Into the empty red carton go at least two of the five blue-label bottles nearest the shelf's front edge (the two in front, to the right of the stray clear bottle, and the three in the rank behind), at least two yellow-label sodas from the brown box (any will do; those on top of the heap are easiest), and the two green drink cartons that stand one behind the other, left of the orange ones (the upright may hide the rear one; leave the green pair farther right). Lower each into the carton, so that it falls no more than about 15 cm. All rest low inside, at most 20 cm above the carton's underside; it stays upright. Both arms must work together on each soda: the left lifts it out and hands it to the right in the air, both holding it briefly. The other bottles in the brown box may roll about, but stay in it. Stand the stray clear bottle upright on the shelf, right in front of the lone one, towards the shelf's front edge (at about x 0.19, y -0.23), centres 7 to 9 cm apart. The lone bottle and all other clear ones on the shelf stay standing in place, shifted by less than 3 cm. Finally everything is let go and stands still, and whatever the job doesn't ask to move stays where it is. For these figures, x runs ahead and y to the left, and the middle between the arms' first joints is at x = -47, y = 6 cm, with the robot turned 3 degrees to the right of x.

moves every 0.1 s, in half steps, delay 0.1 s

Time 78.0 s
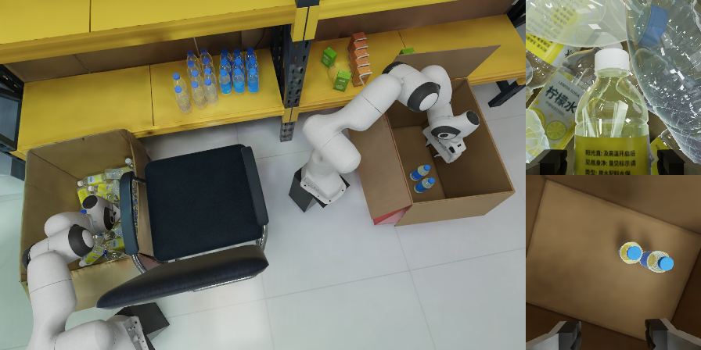C571 R709850408490599494548499412047e624723411 L299914334500600501590500457064e323770273

R454448507498490509500 L500526503
R459454506498492509500 L500524503
R463460504497492508500 L500524503
R469464504498494506500 L502522501
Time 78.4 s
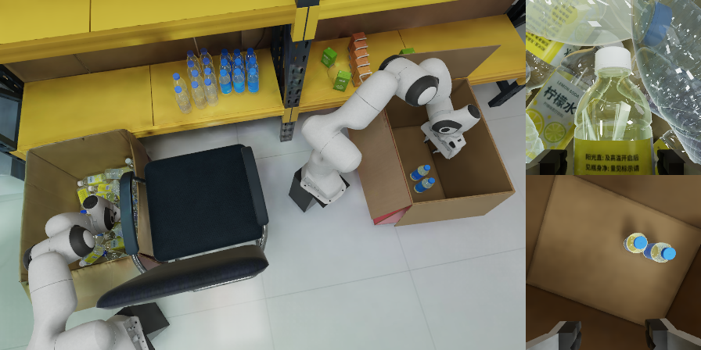C571 R704843409486599492552500414047e619716412 L299915335500600501590501457064e323772273

R473470504498494506500 L502522501
R478474505499496504500 L502522501
R481474505 L502522501
R482474503498496503500 L502520501
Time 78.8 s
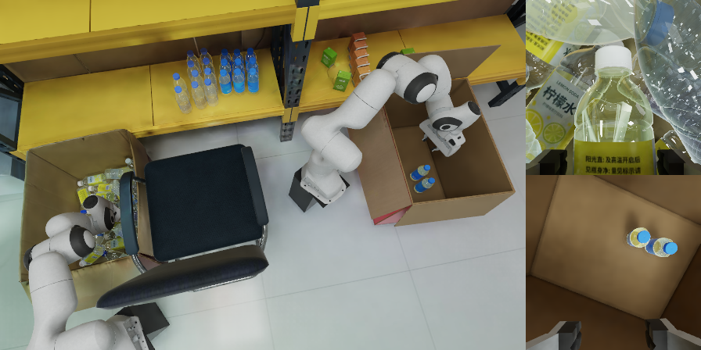C571 R701840410484598490554500416047e617713412 L299915335500600500591500458064e323772273

R482474503 L502518501
R483478505 L502512501
R486484504 L503506500
R490488503 L504504498
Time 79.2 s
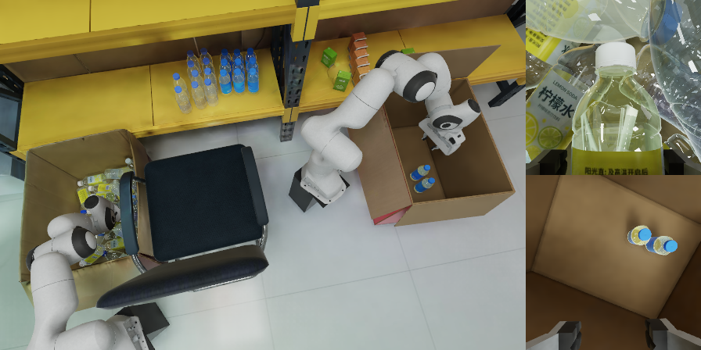C571 R699838410483598489555500416047e615711412 L299917335500600500591500458064e324775272

R492490501 L504504498
R494490501 L504504498
R494490501 L504504498
R496490502 L504504498
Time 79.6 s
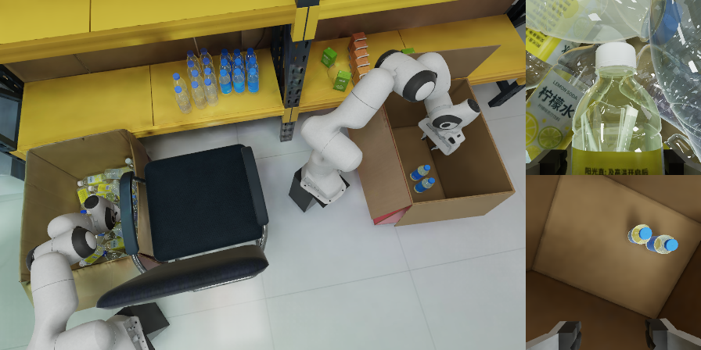C571 R698837410483598489555500416047e615711412 L299917335500600500591500458064e324775272

R496492502 L504504498
R499496502 L504504498
L504504498
L504504498
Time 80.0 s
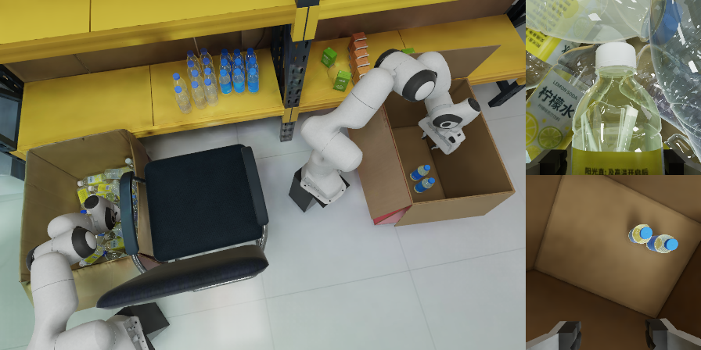C571 R698836410483598489555500417047e614710412 L299917335500600500591500458064e324775272

L504504498
L504504498
L504504498
L504504498498502499460
L504504498498502499460
L498502499500502500460
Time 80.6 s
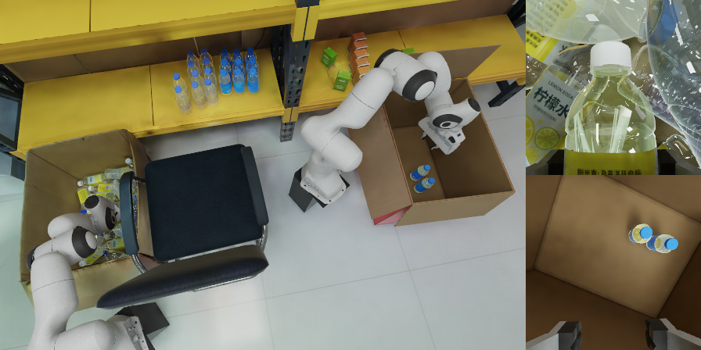C571 R698836410483598489555500416047e614710412 L299917335500600500591500458055e324775272

L498502499500502500460
L500502497500502500460
L500456497
L498410499
L500412497
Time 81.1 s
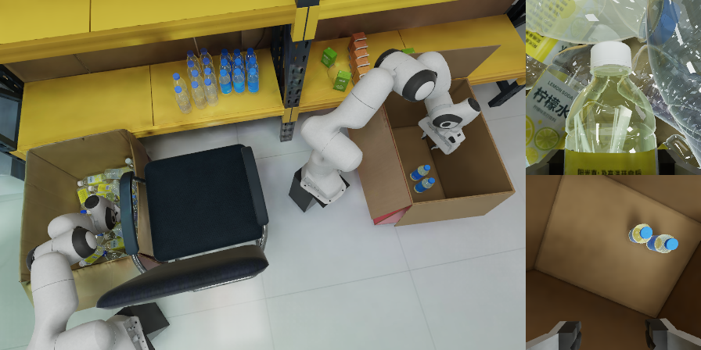C571 R698836410483598489555500416047e614710412 L299917335500600500591500458054e324774272

L500414497
L500426497
L498440496
L499450494
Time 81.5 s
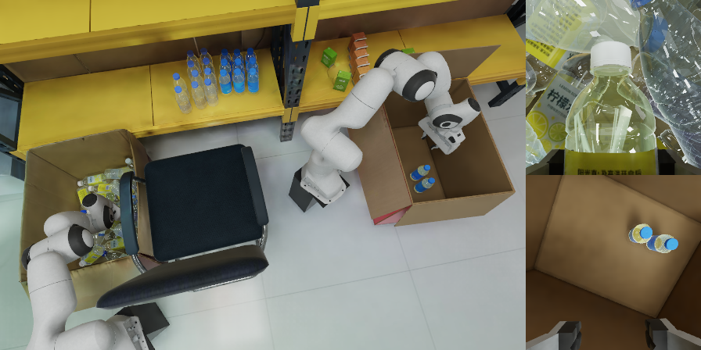C571 R698836410483598489555500416047e614710412 L299912336500600500590500457054e323769273

L499454494
L501458493
L500466490
L504478485
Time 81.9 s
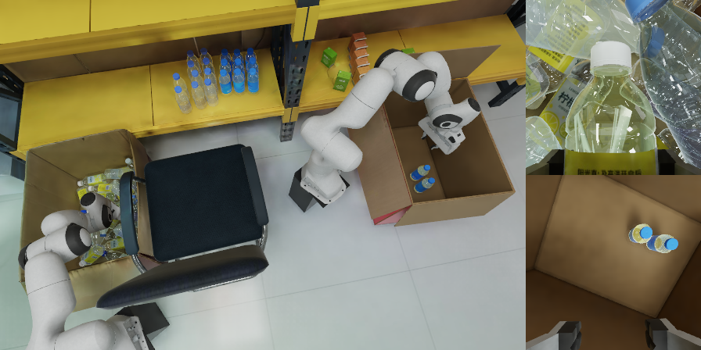C571 R698836410483598489555500416047e614710412 L298908337500600501590501457054e323766274

L508492481
L509504482
L507512485
L503512492
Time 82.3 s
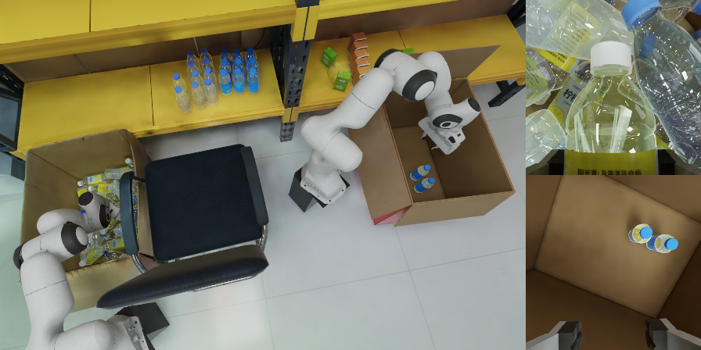C571 R698836410483598489555500416047e614710412 L299905335500600500590500457054e323762274

L500508500
L498506506
L497506508
L497506508
L497506508
L497506508
L497506508
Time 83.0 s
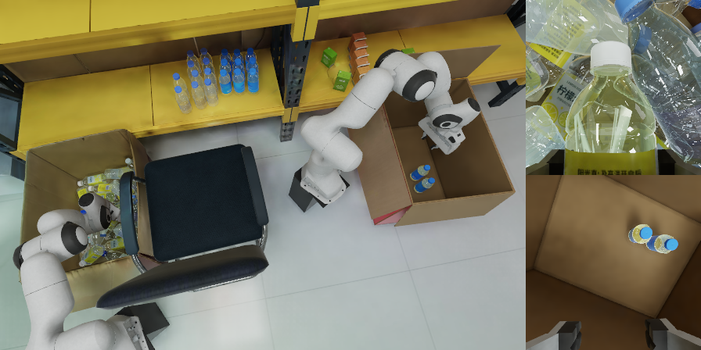C571 R698836410483598489555500417047e614710412 L299905334500600500590500457054e323762274

L498506506
L500506503
L500506500
hold
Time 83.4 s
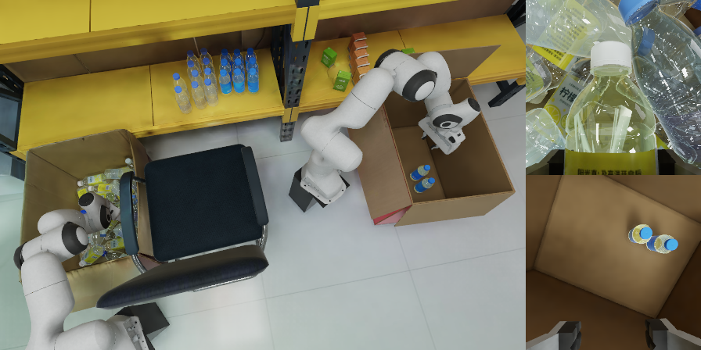C571 R698836410483598489555500417047e614710412 L299906335500600500590500457054e323762274

hold
hold
hold
hold
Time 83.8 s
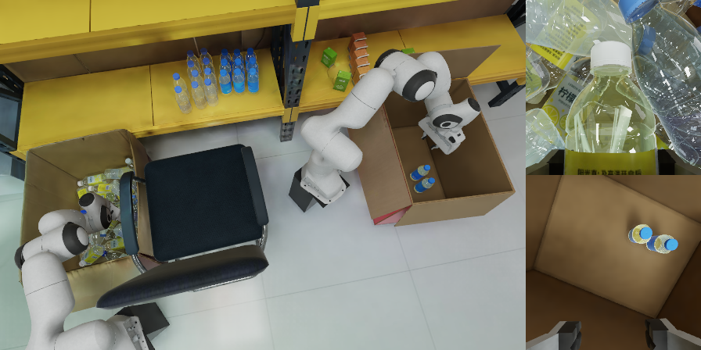C571 R698836410483598489555500417047e614710412 L299907335500600500590500457054e323763274

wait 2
R473484504502494507500 L504470511
R447470509505486509500 L508444522
R422454515506480512500 L512418530
R426452516507482511500 L513422523
R411440519508482512500 L516412518497500498490
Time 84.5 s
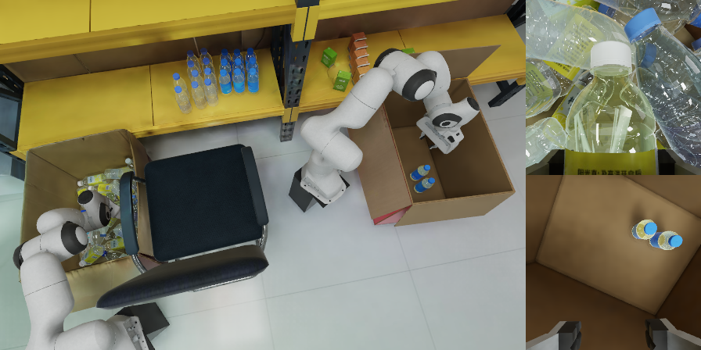C571 R694835411480597487559502419047e613708411 L299902339500600502590501457054e323760274

R402436517510480513500 L523406510
R392432514512476514500 L528400510497500495490
R409442509510480510500 L526418503495500496490
R404440508510480510500 L527414501497500495490
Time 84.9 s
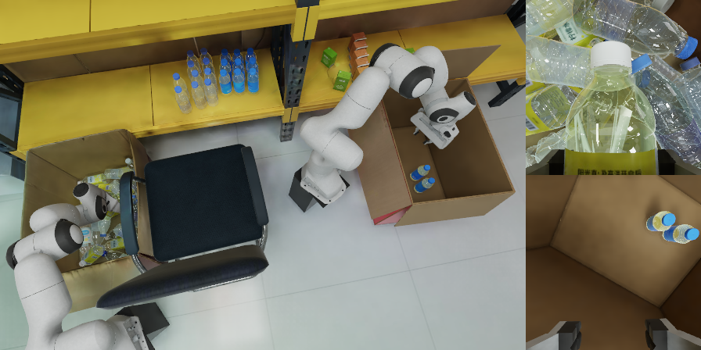C571 R685829414476596487565507424047e607701409 L300891345501600503590500456054e323752274

R399440509510478513500 L527410501497500495490
R390436510510476513500 L529404505496502492490
R409446509510480510500 L527420498496500492490
R406444509510480510505 L526414500496502492490
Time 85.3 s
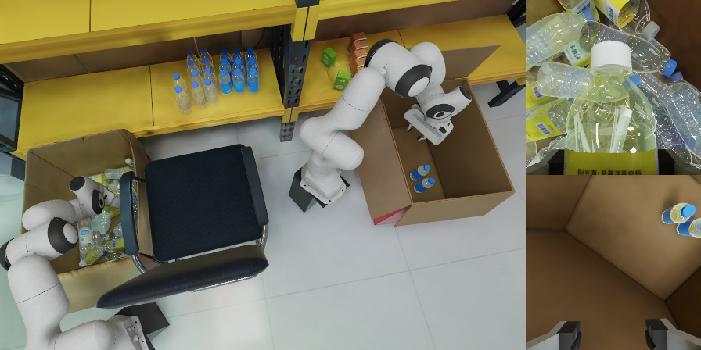C571 R674823415472595487570511430047e601694406 L302880349503600504589499455054e324744274

R399444509510478513505 L527412501499502492490
R390440510509476515500 L530404504500504490490
R407450508510480510500 L528422497499504492490
R404448508511480512500 L530418498497506490490
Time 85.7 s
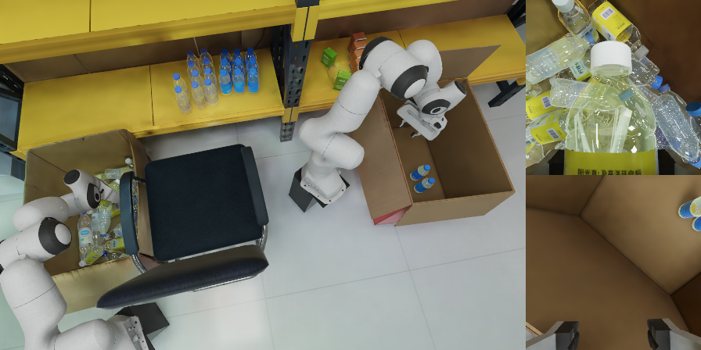C571 R664817417467593485575516436050e595688401 L305869353506600505589497455054e323737272

R401446506511480512500 L532414498499506489490
R393442507510476513500 L536406503500508487490
R408450506510480510500 L531422496500506490490
R404450508510480510500 L532418498500506487490
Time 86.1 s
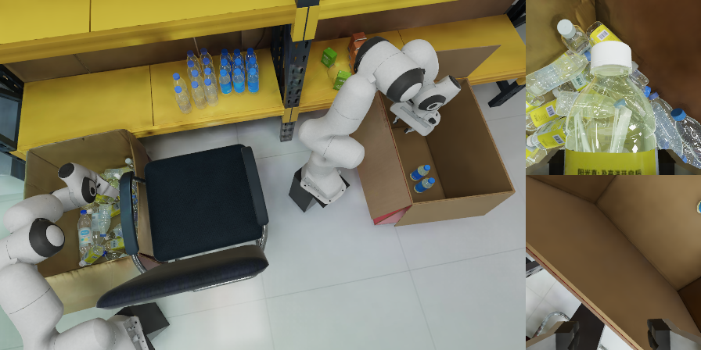C571 R654811419464592483580521443050e589683395 L307859357510599506588494453054e323731270

R399450509510480510500 L534416499500508487490
R389446509508478512500 L540410504501508483490
R404454508508482509500 L537424499501506486490
R401454508508482509505 L537422499501506486490
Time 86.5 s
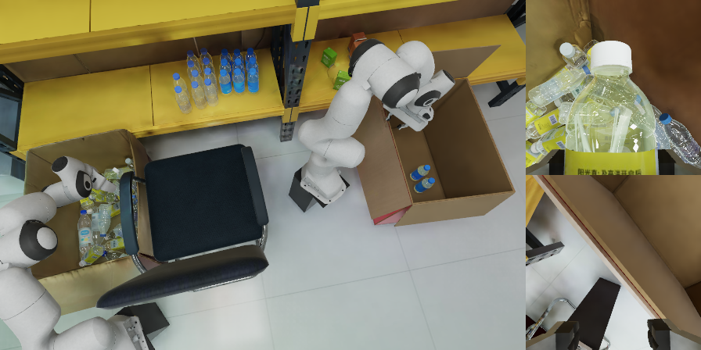C571 R643805420461590481583526451050e583679388 L310848361514599507586491450054e322725267

R398452506508480509505 L540418501501508486490
R390448507507478511500 L543410504501508483490
R405458507507484508500 L538426500500508484490
R402456504508482506500 L539422503501508483490
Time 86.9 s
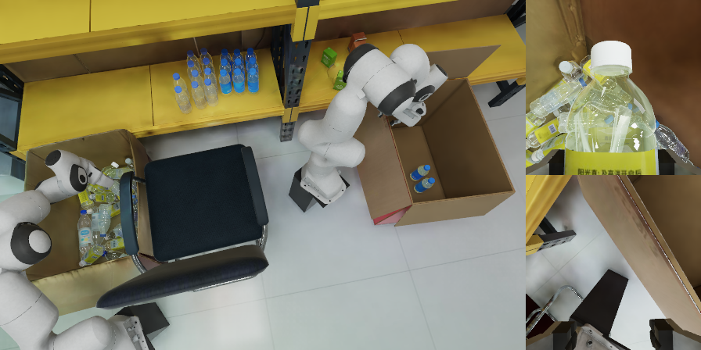C571 R633800421458588478586531458053e578677381 L313837364519598508584488448054e322720265

R398456503507482508500 L541420507502508481490
R389452501508478509500 L544412512503510480490
R405460501508482506500 L538428510502508484490
R403460500508482506500 L541424512502508484490
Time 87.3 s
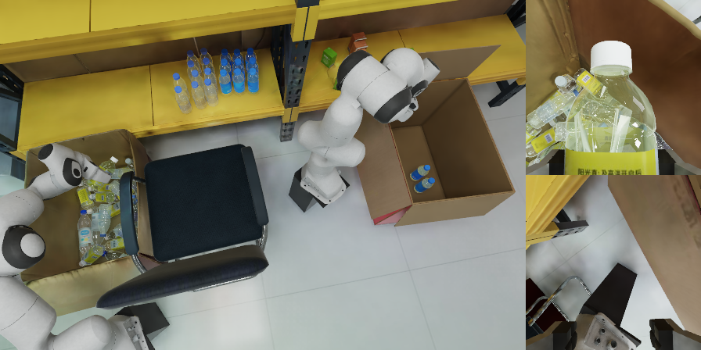C571 R622794423456586475587535465053e572675373 L316826366525596508581483445054e322716262

R398458496508480506500 L546422513504510482490
R390456497507478508500 L550414517505510481490
R406464497506482505500 L544430512502510484490
R404464495509482505505 L547426512502510484490
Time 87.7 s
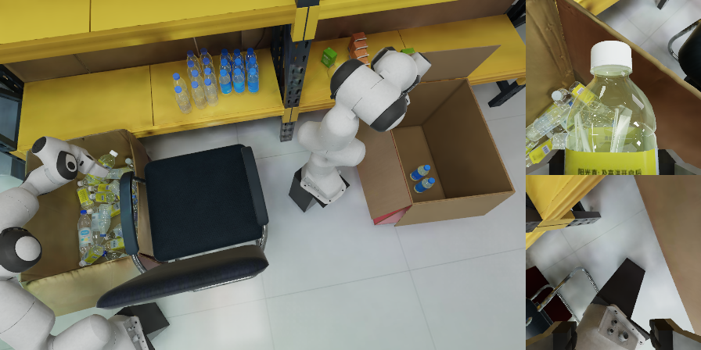C571 R611789424455585472588539473053e568675366 L320816369531595509578480441054e322713260

R398464493509480507505 L551424513504510482490
R388460493509478507500 L558416518505512481490
R403468494509482507500e473516409 L550430511505510484490
R398468493512484507500e475520403 L553428511505510484490
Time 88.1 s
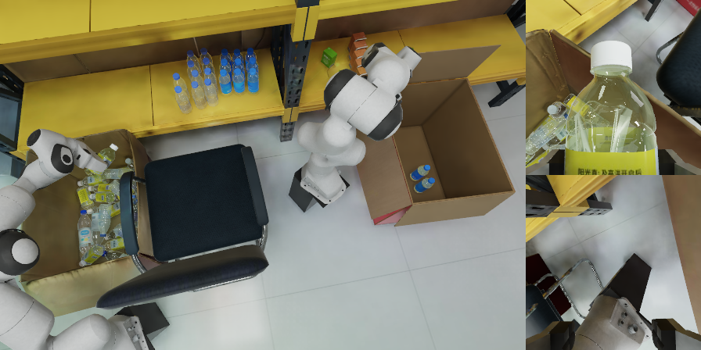C571 R601784424456584468590541482057e564676359 L325806373536593510575478438054e323711259

R392468491514482508500 L557426512505510484490
R382466491514480511500 L566420514506512482490
R398474490513486510500 L557434509504510485490
R393474489515486510500 L562432509506510487490
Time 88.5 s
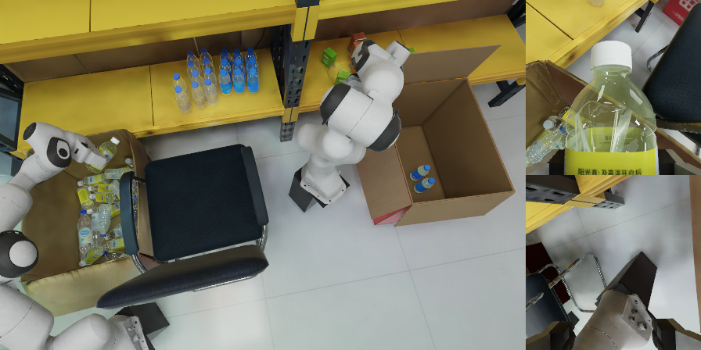C571 R590780424457583465590542491057e562677350 L331797376541591511571476434054e324709258

R389474489517484511500 L568430508507512485490
R379470485516482512500 L578424511508512483490
R397476485515484510500 L566438507506510487490
R396476483515484510500 L572440506507510488490
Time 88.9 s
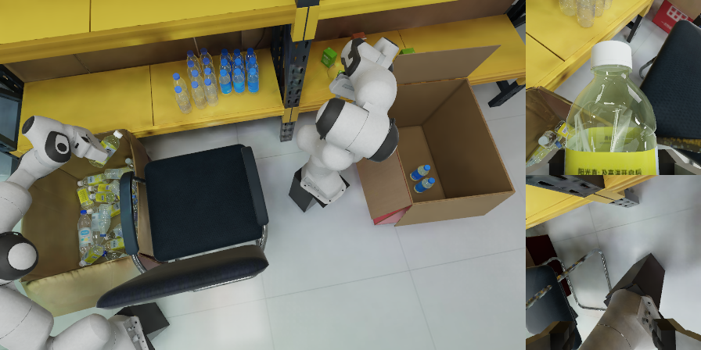C571 R578776424458584464589545500057e560680342 L337788379545588513568476430054e325707258

R392474481516484512500 L577440505507512488490
R381472479516480512500 L589436507510512487490
R401478480514484511500 L577448503506510489490
R401478477514484511500 L583450502507510491490
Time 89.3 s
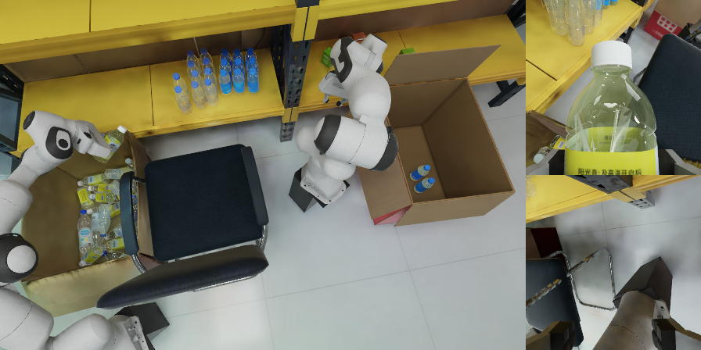C571 R567772423459584464588547510057e559683335 L345780381548586515564477427054e327706257

R397476475514484511500 L590454503510510490490
R389472473516482512500 L602452504513510490490
R406478474513484510500 L586462502512506492490
R404478473514484511500 L590466500512506492490
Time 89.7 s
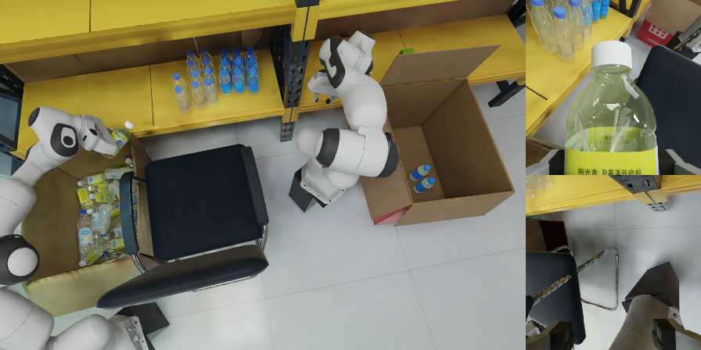C571 R555768422460584464585549519057e561686329 L355774383551584517560479423054e330704257

R401476470513482513500 L595468496512506492490
R392474468514480514500 L605470494515506491490
R412480469511484512500 L590476490511504493490
R412476466513484510500 L592478487511504493490
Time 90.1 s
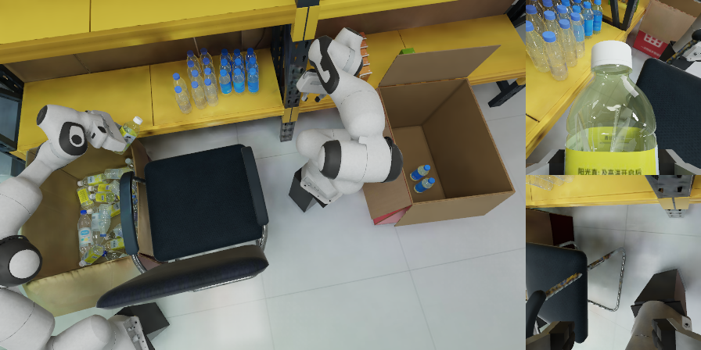C571 R544764421461585464581550529057e563689324 L366769385554581521558482421054e332703257

R408472465513484513500 L595478486513504493490
R397466462514482514500 L604478488515504491490
R416472467511486512500 L587484487512504492490
R416470464514484511500 L591484485512504492490
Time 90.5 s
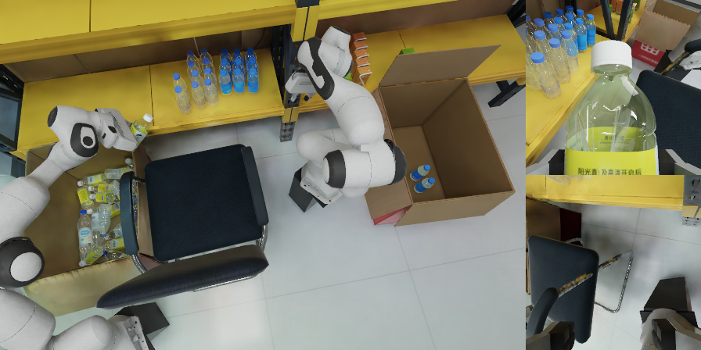C571 R532760419462585464577551538057e566691321 L378766386557578525556485419054e335702257

R415466463514484511500 L594484488513502490490
R404462460516482512500 L604482488516502490490
R423468465514486511500 L588488486512502492490
R422470463514486511500 L592490487512502492490
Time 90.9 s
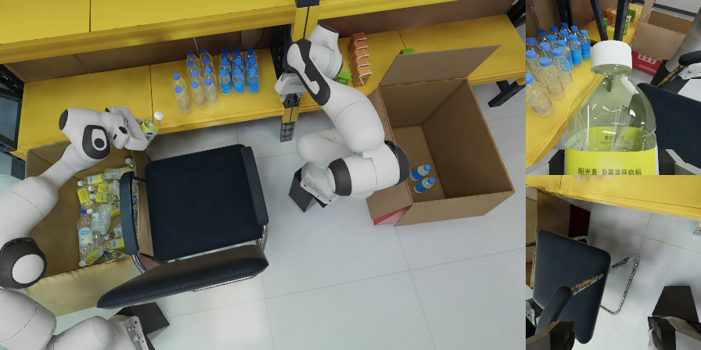C571 R522755416463586465573550547057e570693319 L389763387560574530555488417054e337702257

R417468462514484514500 L594490488512502489490
R406466461516482515500 L603488490514502488490
R424474467513486513500 L587492490510504490490
R421474468514488514500 L591496491512504489490
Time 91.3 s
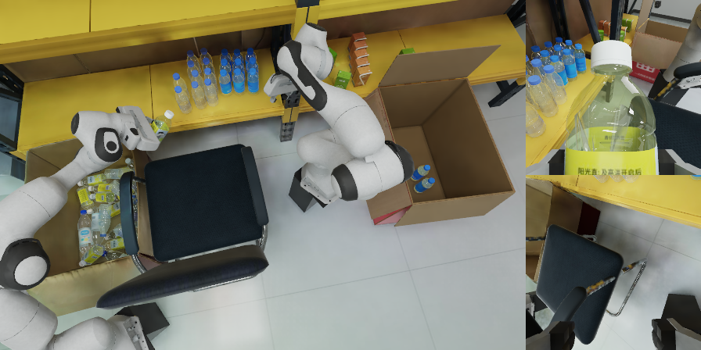C571 R511750412463587466567550555057e572694318 L400760387563570534554492416054e340701258

R416474467514486514500 L596498495511502486490
R408470465516484515500 L607498498514502483490
R425476469513488513500 L591502498511502486490
R421476468512488514500 L594504498511502486490
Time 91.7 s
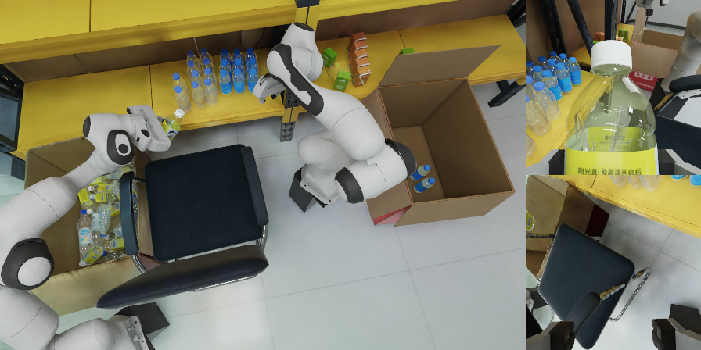C571 R500745409463587468561548563057e575695319 L412758387566565537553495415054e343702259

R416474467510486516500 L598502499512502484490
R406472467510484516500 L608498502512502482490
R423480472507486513500 L592500499511502483490
R417480472507486513500 L596498502511502483490
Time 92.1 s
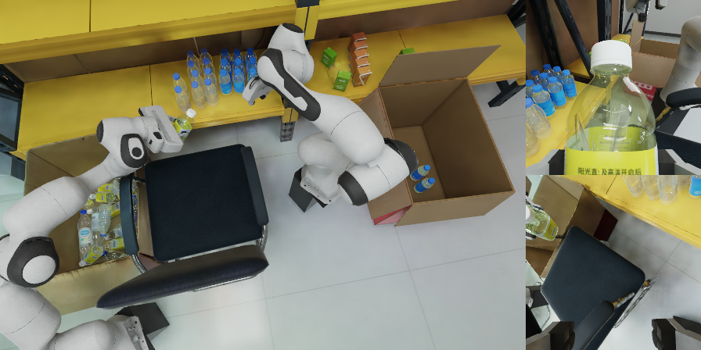C571 R490741405462588472555546570057e576695319 L423757387569560541553497415054e346704262

R412478473506484515500 L599496507512502482490
R404476473506482515500 L603496508512502482490
R417482475504484514500 L593498508509502482490
R423486477503484512500 L586500507508502483490
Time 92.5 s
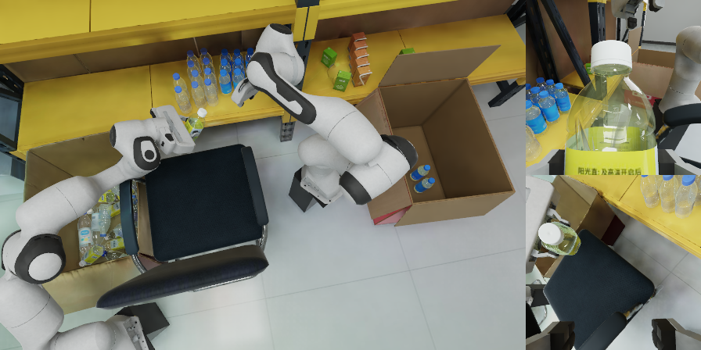C571 R480736401461588474548544576057e576693321 L434756388572554543552499415054e349707265

R431488481503486512500 L577500505508500483490
R437490480502488514500 L570500505507500485490
R442492482500488513500 L566500504507500485490
R450494483500488513500 L560502502507502488490
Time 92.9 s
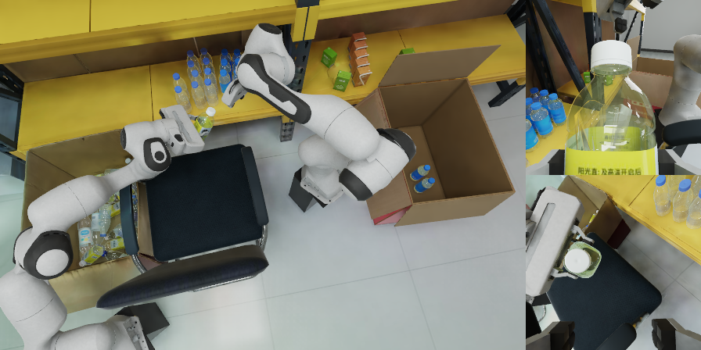C571 R473734399460588474544543579057e575691323 L442756389575549545552500415054e352711268

R456496485501490511500 L556502501506502489490
R460498486501490511500 L551502500505500491490
R463498486500490510500 L550502499503500490490
R463498486498490512500 L549500496505500491490
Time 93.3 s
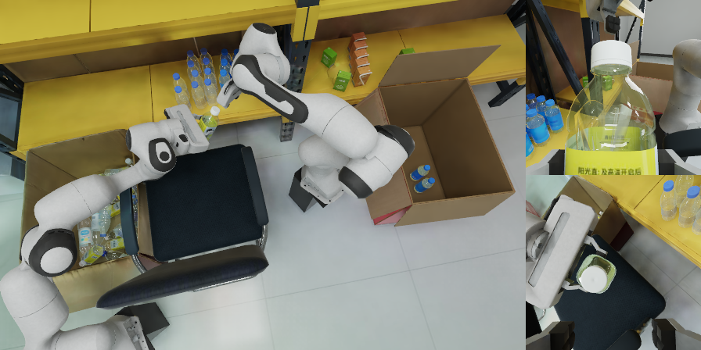C571 R469732398460588475541542581057e574690325 L446755389576546546552500415054e353714269

R463498486498490512500 L549500496505502491490
R467502487498492512500 L545502495503502492490
R473504489498492512500 L539504495501502493490
R477506490500494510500 L534504496502500494490
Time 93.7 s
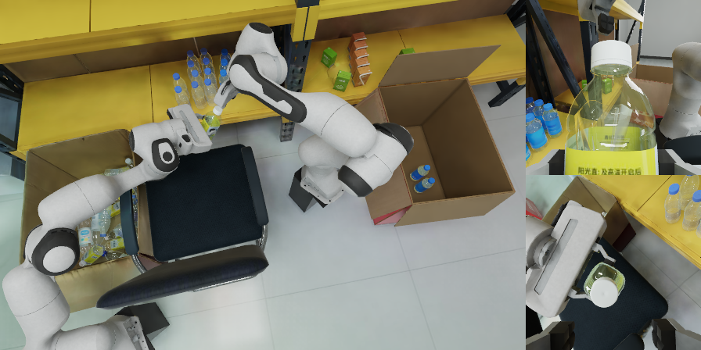C571 R466731397459588474539542582057e573689326 L449755390577544547552501415054e355715270

R479506491498494509500 L531504494
R482506491498494509500 L531504494
R482506491498494509500 L532504492
R485506493498496509500 L529504492
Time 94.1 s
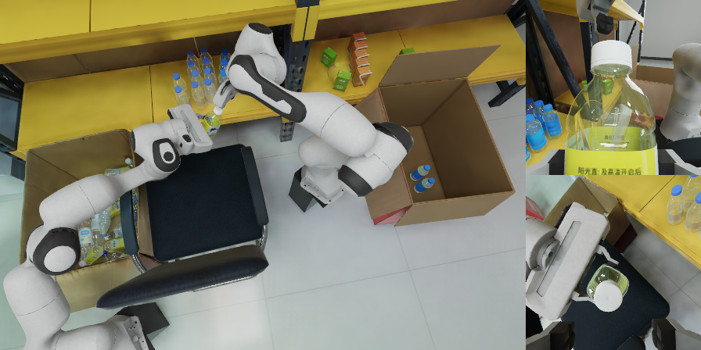C571 R465731397458587474538543582057e573689326 L450755390577543547552501415054e355715270

R491506495 L521502496
R497506498 L508500499
R503506500
R506504499 L493498502
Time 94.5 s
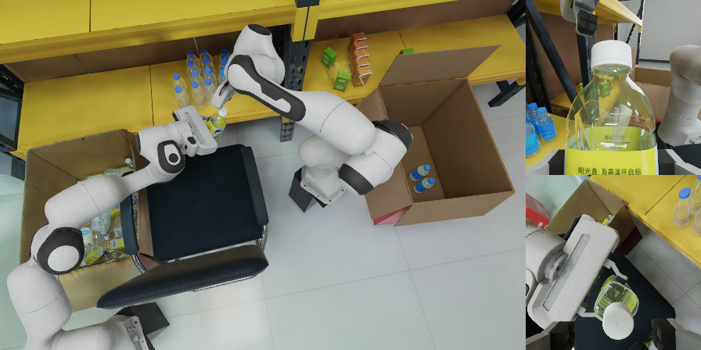C571 R463732396456586472535545582057e573688327 L454756389578542547552500415054e357716271

R504502498 L494498501
R504498498 L496500499
R503498500 L497500498
R503496500 L498502496
